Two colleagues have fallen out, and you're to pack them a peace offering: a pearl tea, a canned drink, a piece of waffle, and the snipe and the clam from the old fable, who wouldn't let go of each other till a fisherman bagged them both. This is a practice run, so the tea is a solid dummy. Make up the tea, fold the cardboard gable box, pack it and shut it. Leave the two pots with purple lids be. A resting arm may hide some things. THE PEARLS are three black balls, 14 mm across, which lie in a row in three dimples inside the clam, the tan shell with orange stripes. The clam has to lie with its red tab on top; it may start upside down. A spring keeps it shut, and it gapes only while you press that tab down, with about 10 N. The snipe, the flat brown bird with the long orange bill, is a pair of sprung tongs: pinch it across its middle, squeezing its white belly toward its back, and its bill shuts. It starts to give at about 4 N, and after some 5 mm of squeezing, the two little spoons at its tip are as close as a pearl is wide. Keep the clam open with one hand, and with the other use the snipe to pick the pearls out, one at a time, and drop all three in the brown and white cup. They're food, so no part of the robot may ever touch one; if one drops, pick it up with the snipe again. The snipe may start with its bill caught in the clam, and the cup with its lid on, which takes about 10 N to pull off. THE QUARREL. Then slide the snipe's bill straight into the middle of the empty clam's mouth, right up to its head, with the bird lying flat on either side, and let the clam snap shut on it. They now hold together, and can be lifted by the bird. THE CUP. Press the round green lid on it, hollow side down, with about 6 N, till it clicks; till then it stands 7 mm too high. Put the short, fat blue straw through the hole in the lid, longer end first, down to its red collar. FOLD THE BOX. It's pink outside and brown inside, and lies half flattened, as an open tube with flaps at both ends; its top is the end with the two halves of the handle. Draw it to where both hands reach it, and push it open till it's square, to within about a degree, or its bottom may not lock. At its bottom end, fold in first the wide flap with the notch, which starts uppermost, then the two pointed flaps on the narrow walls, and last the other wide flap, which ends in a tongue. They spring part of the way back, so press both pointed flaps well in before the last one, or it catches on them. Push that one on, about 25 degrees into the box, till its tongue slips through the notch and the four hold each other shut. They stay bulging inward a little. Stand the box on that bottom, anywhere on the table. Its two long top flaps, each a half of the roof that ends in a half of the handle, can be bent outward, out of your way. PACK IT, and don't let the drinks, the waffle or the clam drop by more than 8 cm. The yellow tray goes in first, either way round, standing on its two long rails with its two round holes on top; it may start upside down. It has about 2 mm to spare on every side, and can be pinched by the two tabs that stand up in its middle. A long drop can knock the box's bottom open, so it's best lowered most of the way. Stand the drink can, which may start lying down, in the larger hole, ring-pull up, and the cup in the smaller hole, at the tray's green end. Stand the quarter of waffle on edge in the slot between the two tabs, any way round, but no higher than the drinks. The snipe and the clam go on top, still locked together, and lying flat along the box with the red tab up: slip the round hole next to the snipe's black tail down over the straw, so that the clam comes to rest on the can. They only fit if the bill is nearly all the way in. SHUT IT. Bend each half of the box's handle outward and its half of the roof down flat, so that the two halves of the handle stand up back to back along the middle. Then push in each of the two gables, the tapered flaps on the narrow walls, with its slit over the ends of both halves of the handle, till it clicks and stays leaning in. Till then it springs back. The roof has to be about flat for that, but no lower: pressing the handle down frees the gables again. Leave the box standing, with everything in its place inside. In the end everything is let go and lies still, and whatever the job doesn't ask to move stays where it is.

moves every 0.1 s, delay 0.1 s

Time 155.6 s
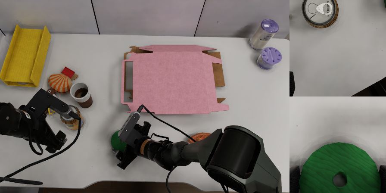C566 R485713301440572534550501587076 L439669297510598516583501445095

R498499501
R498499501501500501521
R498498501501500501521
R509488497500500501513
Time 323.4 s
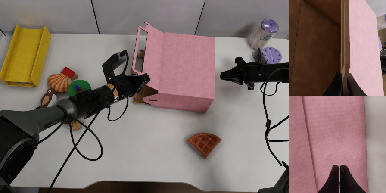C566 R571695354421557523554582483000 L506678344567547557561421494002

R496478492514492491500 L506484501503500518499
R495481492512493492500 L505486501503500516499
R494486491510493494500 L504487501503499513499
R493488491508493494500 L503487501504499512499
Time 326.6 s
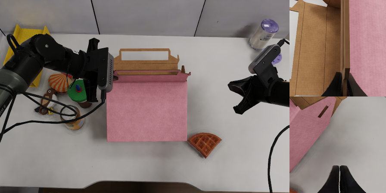C566 R565660328448571547569502573000 L483656332560578518502521402002

L496469505515496495499
L495471507515495495499
L495472509514494495499
L495473509514493495499
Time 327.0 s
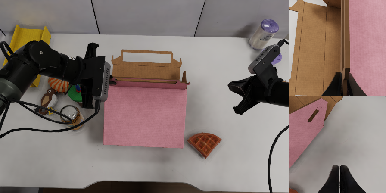C566 R565660327448571547569502573000 L482655327561577518496526404002

L495473509513493495499
L496473511512492495499
L497473514510492495499
L497473516509491495499
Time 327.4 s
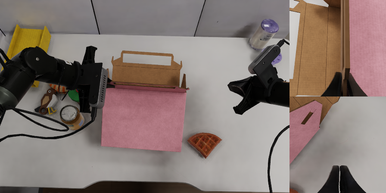C566 R565661327448571547569502573000 L481655326562576520494531405002

L497473517509490495499
L498473517509490495499
L498473516509491495499
L498473516509491495499
L498473516509491495499
L498473516509490495499
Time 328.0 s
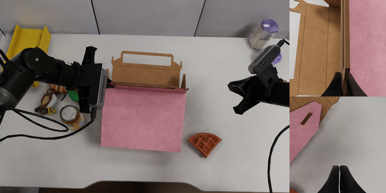C566 R565661327448571547569502573000 L481655325562575521493531405002

L498473517509490495499
L498473517509490495499
L498473517508490495499
L498473517508490495499
L498473517508490495499
L498473517509490495499
L498473517509490495499
L498475515508492495499
L499475515508492495499
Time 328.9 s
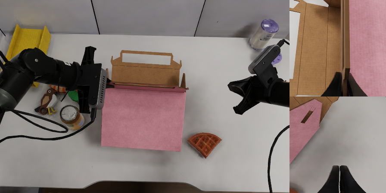C566 R565661327448571547569502573000 L480655325562575521494531405002

L499475515508492495499
L499475515508492496499
L499475515508492496499
L500475515508492495499
L499475515508493495499
L499476515508493496499
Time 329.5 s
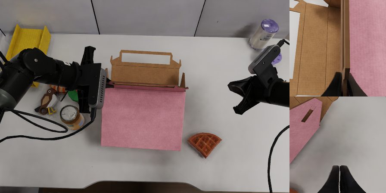C566 R565661327448571547569502573000 L480654325562575522495531405002

L499475515508493496499
L500475514508493495499
L500500500500500500499
hold
L500498502
L499497504501497499499
L499496505501497499499
L499496505501497499499
L499491506502496498499
L499486507503495498499
L499481508503494497499
L499476509504493497499
L498472512505491496499
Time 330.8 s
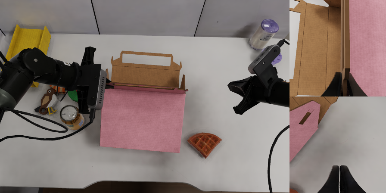C566 R565661327448571547569502573000 L480655325562576520493531405002

L498468515507490495499
L498465520510490495499
L498461524512489494499
L499463523512490494499
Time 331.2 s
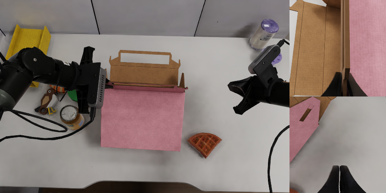C566 R565661327448571547569502573000 L480654325562576521496529404002

L499467520511491494499
L499469518510492495499
L499470518510492495499
L500470517510492495499
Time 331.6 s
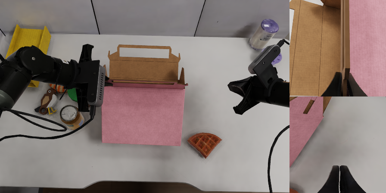C566 R565661327448571547569502573000 L480652326562575522497531405002

L499470517510492495499
L499470517510492495499
L500470517510492495499
L500470517510492495499
L500470517510492495499
L499470517510492495499
L499471517510492495499
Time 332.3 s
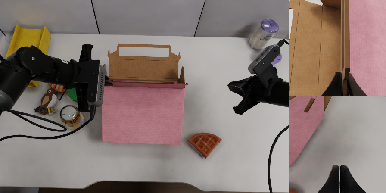C566 R565661327448571547569502573000 L480652326562575523498531405002

L500475515508493496499
L500479513507494496499
L500479512506495496499
L500480511506495496499
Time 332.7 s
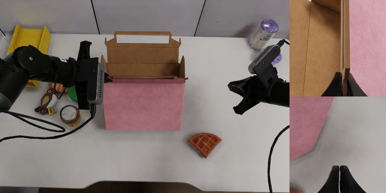C566 R565661327448571547569502573000 L479650327562574527500534406002

L500480511506495496499
L500481511506495496499
L500481511506495496499
L500481511506495496499
L500480511506495496499
L500481511506495496499
L501483509505496497499
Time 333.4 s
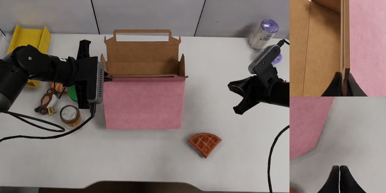C566 R565661327448571547569502573000 L479649328562573528501535406002

L501485508505497497499
L501486507504497498499
L500486507504497498499
L500486507504497498499
L500487507504497498499
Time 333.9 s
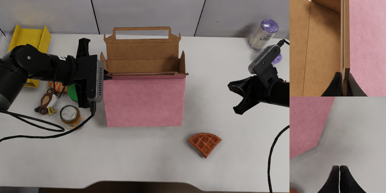C566 R565661327448571547569502573000 L479648329562573529502535406002

L500488506504497498499
L500488506504497498499
L500488506504497498499
L500488506504497498499
L500488506504497498499
L500490506503498498499
L501493505502499499499
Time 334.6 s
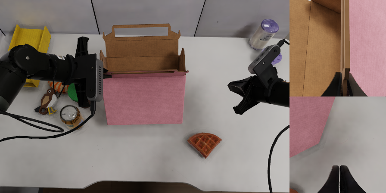C566 R565661327448571547569502573000 L479647329562572531504537407002

L501495503
L500497502
hold
hold
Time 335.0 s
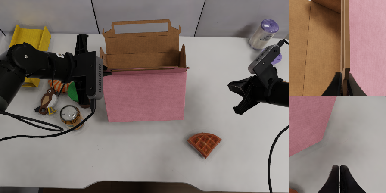C566 R565661327448571547569502573000 L480645330563571533505538408002

hold
L501503496501500501499
L501506490
L501509486502500503499
L502512483502501504499
L502514485501502504499
L501514489501501503499
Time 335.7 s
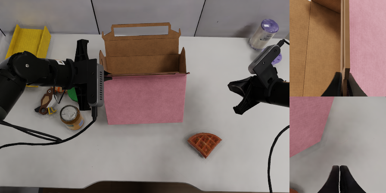C566 R565661327448571547569502573000 L480646327562571535504541409002

L501515493
L500515496
L500512497
L501507497
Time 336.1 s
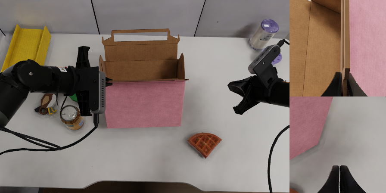C566 R565661327448571547569502573000 L479650325560572535504541409002

L502506492502502501499
L502507486505502501499
L502509481507501501499
L502510480508501501499
